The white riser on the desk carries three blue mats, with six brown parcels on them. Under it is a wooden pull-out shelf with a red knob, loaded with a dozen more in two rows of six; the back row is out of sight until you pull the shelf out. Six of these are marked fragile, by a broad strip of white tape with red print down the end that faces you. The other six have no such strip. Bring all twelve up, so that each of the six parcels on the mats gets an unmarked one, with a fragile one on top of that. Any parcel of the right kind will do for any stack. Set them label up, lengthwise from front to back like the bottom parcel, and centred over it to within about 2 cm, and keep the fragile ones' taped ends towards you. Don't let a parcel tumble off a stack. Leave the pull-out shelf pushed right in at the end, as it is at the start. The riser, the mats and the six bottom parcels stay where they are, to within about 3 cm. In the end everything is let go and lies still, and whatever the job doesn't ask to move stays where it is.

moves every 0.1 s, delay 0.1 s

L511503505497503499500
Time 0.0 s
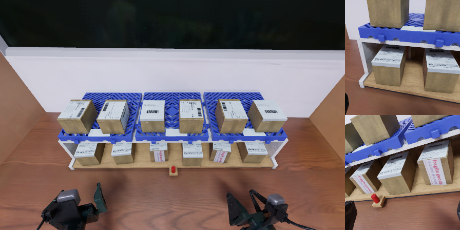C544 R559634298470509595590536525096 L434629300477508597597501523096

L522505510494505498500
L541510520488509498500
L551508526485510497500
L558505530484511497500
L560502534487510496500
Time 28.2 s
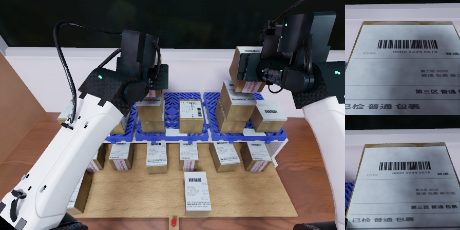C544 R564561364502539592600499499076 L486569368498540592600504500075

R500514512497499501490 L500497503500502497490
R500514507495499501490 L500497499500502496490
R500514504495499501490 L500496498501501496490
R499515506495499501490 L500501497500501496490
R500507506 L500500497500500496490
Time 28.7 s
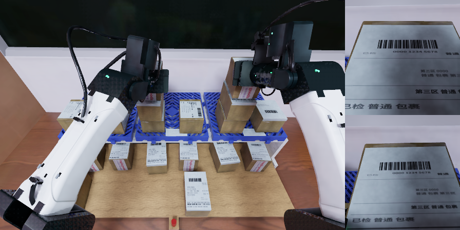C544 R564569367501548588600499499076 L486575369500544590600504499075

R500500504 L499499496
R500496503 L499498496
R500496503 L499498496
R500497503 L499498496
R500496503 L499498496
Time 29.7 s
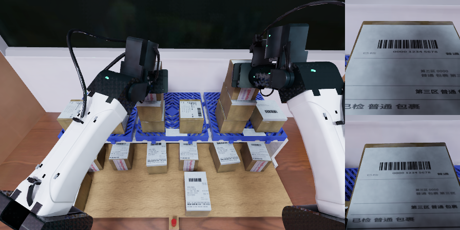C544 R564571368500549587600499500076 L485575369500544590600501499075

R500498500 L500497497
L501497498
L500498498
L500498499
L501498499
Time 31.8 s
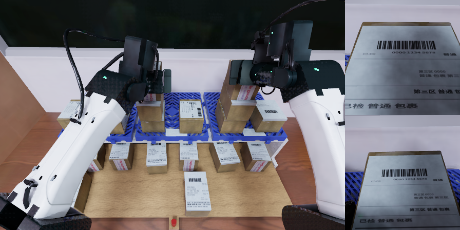C544 R564569367500547588600500500096 L485575368501545589600501499096

R497505465 L504499466
R497501455 L504497457
R498505450 L503502452
R497513451500499499500 L502509452500498500500
R497535458500498499500 L502532457498496501500
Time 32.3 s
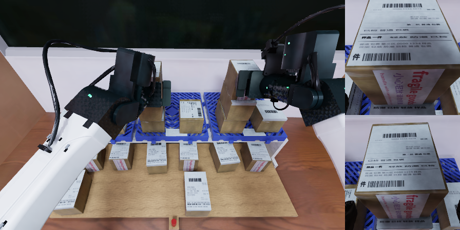C544 R565568351500546589600501500096 L486574351503545589600501496096

R497554464500498499500 L503550461496495501500
R497574469499497499500 L503567466494494501500
R497583472499495499500 L503572469494494501500
R497588474499494498500 L503573471495493500500
R496588475499493498500 L503572471495493500500
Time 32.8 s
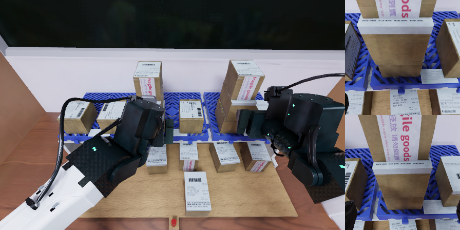C544 R566588335498538593600502501096 L488596334502550587600501497096

R499589476499494498500 L502572472495493500500
R499589476499494498500 L501571473496493500500
R499590477498493498500 L501571474496493500500
R499591477498493497500 L501572475496493500500
R497584486497493497500 L499563487498494500500
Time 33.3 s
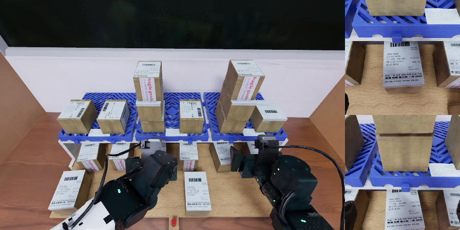C544 R566618326493529595600502507096 L490626321499557583600501501096

R495578494496494497500 L498556498499494501500
R494564505494495498500 L496546510499495503500
R495556510491497498500 L494539516499497505500
R497538506493498498500 L494526512499498505500
R498526499494498498500 L492519506498498506500
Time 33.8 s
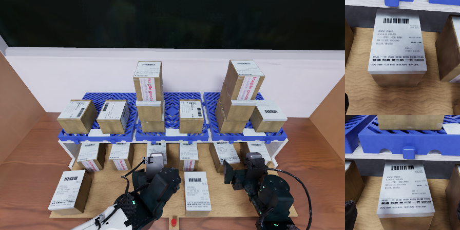C544 R565640329489528595599501511096 L491642323498555584600496505096

R498517496496498498500 L494515501497499505500
R498516495496499498500 L495514501497499505500
R498516495496499498500 L495514501498499505500
R499517495495499498500 L495514501498499505500
R499515495496499498500 L495511501498499504500
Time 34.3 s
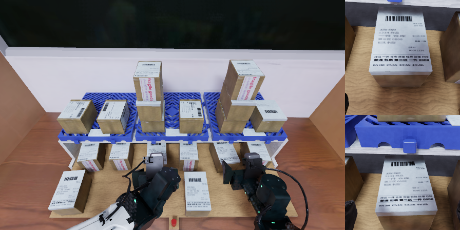C544 R565642328488530595599501512096 L490644323497556583600499505096

R499509497497499498500 L496506501499499503500
R499506498 L497502501
R499502499
R499502499
R499502500
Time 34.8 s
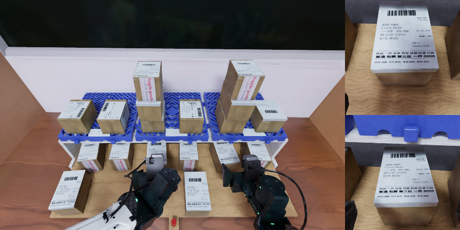C544 R565644328488532594599500513096 L490646323495557582600501505096

hold
hold
hold
hold
R499505506 L500505508501500500500
R499511513 L499511516502499500500
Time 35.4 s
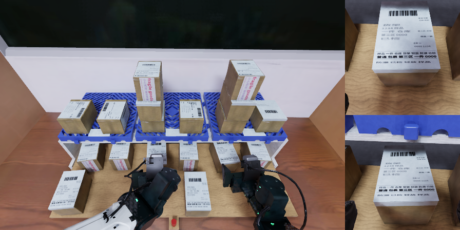C544 R565644328488532594599500513096 L489646323495556583600501506096

R498516520 L498518522502499501500
R498516526 L497523524502500502500
R497512530 L498523525503501502500
R496508532504501501500 L498523524502502503500
R495507531504501501500 L500523524504503503500
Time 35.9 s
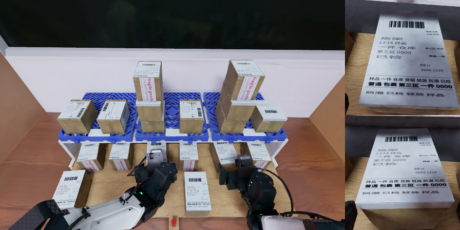C544 R565655334488535593599500513096 L488652334492550586600499510096

R496509531503501501500 L501522525506504502500
R498508529503501500500 L501521521506504503500
R498506528504502500500 L501522518504504504500
R499499520504502501500 L503515510501503504500
R500495513503502501500 L504508505499503503500
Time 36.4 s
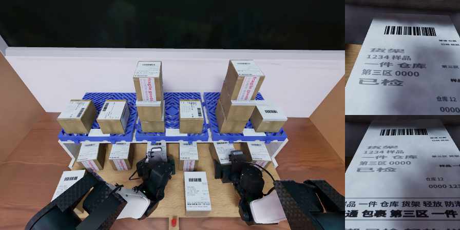C544 R563663344487535593599500514096 L486661344491540591600501510096

R501490510504502501500 L506499503500503500500
R501490510504502501500 L507496504501503499500
R501490510504502501500 L507496504501503499500
R501490509504502501500 L506497503
R501493507503502501500 L506497503
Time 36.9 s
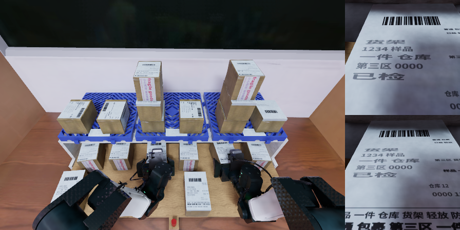C544 R563662345487534593599500514096 L486662344491540591600503508096

R501497504 L505497503
R500499502 L504497503
L503497503
L502497502
L501499501
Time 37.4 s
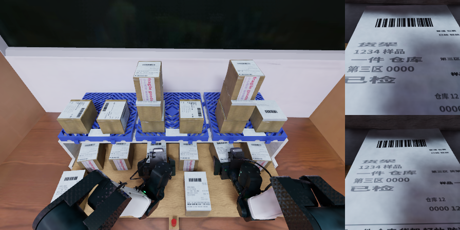C544 R563661346488532594599500512096 L488661345493540591600502506096

hold
hold
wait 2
R500500500500500500460 L500500500500499500460
R500499500500500499460 L500499500500499500460
R501500500500500499460 L500499500500500499460
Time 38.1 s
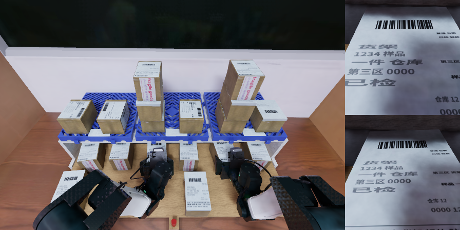C544 R563660346488532594599500513079 L488661345493540591600502507079

R501500500500500500460 L500500500500500499460
R501492495499500499460 L499492495499500499460
R501484490499501499460 L498484490499501499460
R504478472498502499490 L494477473498502499490
R506475456499503500490 L491473457498504499490
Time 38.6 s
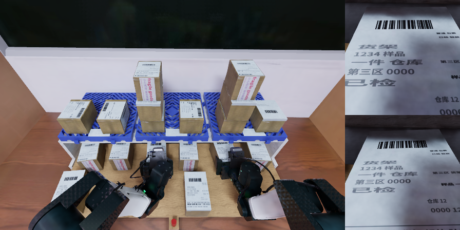C544 R563660345489536593599500512077 L487661344493542590600503506077

R508468448501504500490 L488466448500504498490
R510462449504505500490 L491461447502505496490
R512450456507505501490 L490449453505504495490
R514443462509504501490 L488442458506503494490
R518430471510504502490 L483430466507501494490
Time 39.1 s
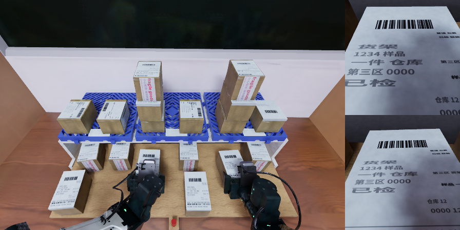C544 R566652322493544589600500508077 L480651323497550587600507499077

R524422476511504501490 L480421472508500494490
R527409489513503501490 L478411484510499494490
R526392501518500500490 L481399497513500493490
R526387510518498499490 L478393509515499493490
R525393512515496498490 L475397512514499496490
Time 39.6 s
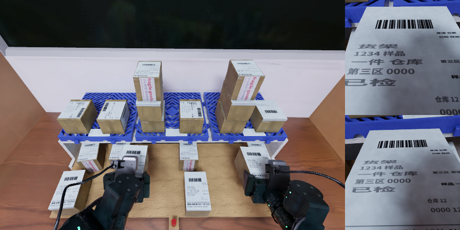C544 R578628314501542591600503497077 L471625314499549587600505499077

R524401519512495497490 L475404519511500498490
R524407525511495497490 L475408524510502498490
R522413535510495496490 L476417537509503499490
R521417542510496496490 L478427545507505500490
R519430553508496497490 L481442555505507500490
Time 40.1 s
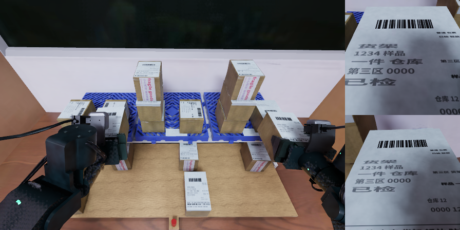C544 R591596326503537593600503496077 L457592326494542590600501506077

R518440560507496497490 L483452561505508500490
R515456562506497497490 L487464561505508499490
R511467561505497497490 L490471559505508500490
R506479552505497497490 L493481550505508500490
R503485545505497497490 L494486544506507500490
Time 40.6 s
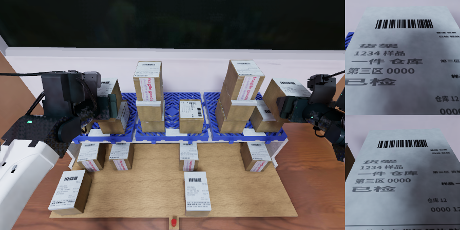C544 R600585354501537593600503497077 L447585354496546589600501504077

R501494529506498497490 L497494529507506500490
R500498519507498497490 L500499518508504500490
R499501506507499497490 L502502506508504500490
R497510499505499498490 L502511499505503500490
R496518496 L502517495502502500490
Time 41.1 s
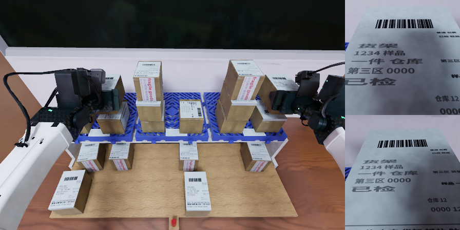C544 R602591366501535594600502499077 L446592366500543590600500500077

R495514495503498498490 L501512494503502500490
R495499495504498498490 L501501493504501500490
R495497493 L502498491
R495495492 L501497491
R495495492 L501497491
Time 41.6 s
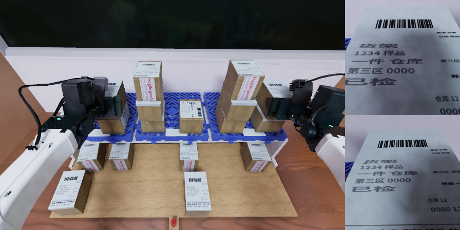C544 R603597367501533594600501499077 L446597367500541591600500500077

R495495492 L502497491
R495495492 L502497491
R496495493 L501497492
R496496495 L501497495
R497496497 L501497497
R497496498 L501497498
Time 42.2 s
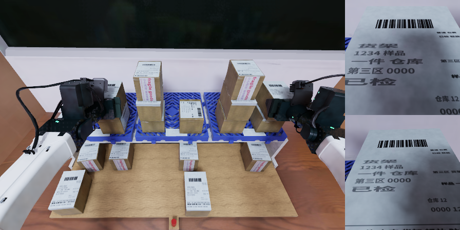C544 R602597365501533594600500499077 L446597365500541591600500500077

R498496499 L501497498
R498496499 L501497499
R498496500 L501497499
R498496500 L501497500
R498496500 L501497500
R499496500 L501498500
R499496500 L500498500
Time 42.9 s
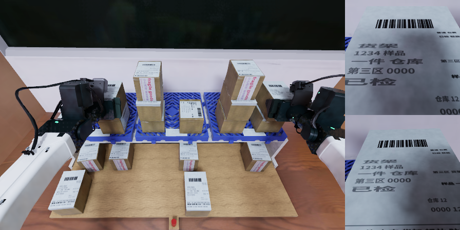C544 R602597365500534594600500499077 L446597365500541591600500499077

R499497500 L500498500
R500497500 L500498500
R500497500 L501498500
R501497500 L500498500
R501497500 L500498500
R501497500 L500498500
R501497500
R501497500
R501497500
R501497500
R501497500501501500520 L500498500501500500521
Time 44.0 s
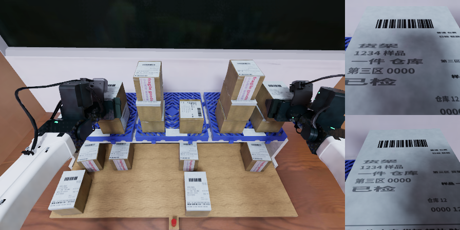C544 R601597365500533594600501500077 L446597365501541591600500499077

R501497500501501500520 L500498500501500500521
R501498500501501499517 L500499500500500500517
R501509502 L499507502
R504518494495501501500 L498512493497500500500
R506519483495501501500 L498512482497500500500
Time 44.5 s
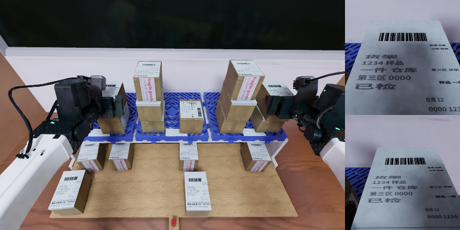C544 R601591363500528596600499500096 L446593364502538593600500498096

R506518466495500501500 L498512465497499500500
R506515453496500501500 L499506455
R506516447 L499511450
R503522447 L499519450499499500500
R499544451496500501500 L501544455500498500500
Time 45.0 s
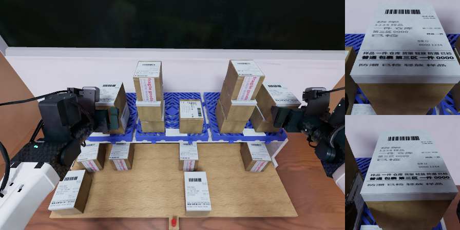C544 R601592348501529596600499500096 L446594347502537593600500498096

R497561456496501501500 L503560460502497501500
R495578460495502502500 L505576464502496501500
R495586462495502502500 L507583466502495500500
R496588464494503502500 L506585468501495500500
R495588465494503503500 L504586469501494500500
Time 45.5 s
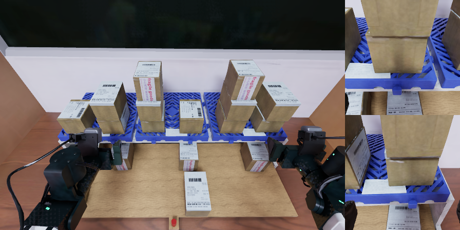C544 R597613330502527596600498498096 L448615331501525597600500499096

R497577477494503503500 L501576480499494501500
R499569488494503503500 L499569490496494501500
R502557503493503503500 L497559505493495501500
R502555511491502504500 L496551512492496501500
R502541507492503504500 L497536508493497501500
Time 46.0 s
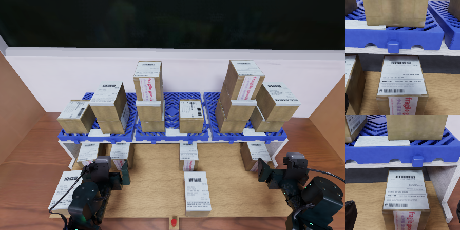C544 R596635327503526597600497497096 L450638328497518598600499503096

R502531500493503504500 L498524502494498501500
R502520496495503503500 L499512499496498501500
R502520495494503503500 L499511499497498501500
R501521495494502503500 L499511499497498501500
R501521495494502503500 L499511498496498501500
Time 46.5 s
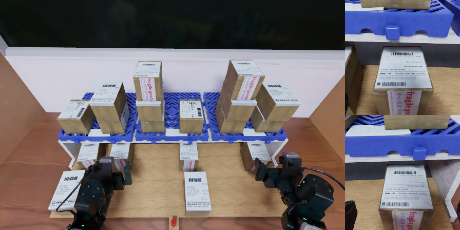C544 R596638329504527596600498496096 L449642329496521598600500504096

R500519495495502503500 L499509498497499501500
R501512496496502502500 L500506498
R500505498 L501505499
L501504499
L501503499
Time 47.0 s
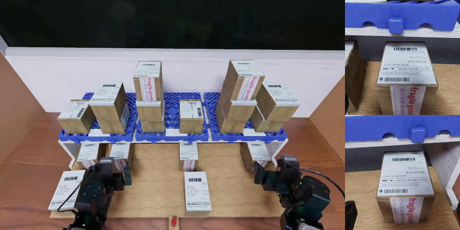C544 R596643327505532595600500494096 L449644329495523597600501505096

L501501499
hold
hold
hold
hold
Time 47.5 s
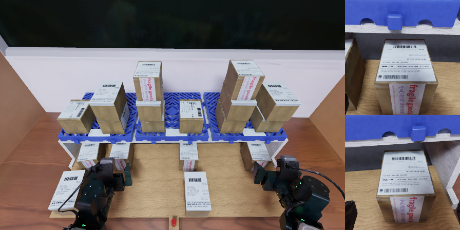C544 R596643327505533594600500494096 L449644329495524597600501505096

hold
R501504508 L500505508
R502509515 L500511517
R504517523 L500521525
R506519529 L500519533
R506515533 L500516535
R506515532 L498517534
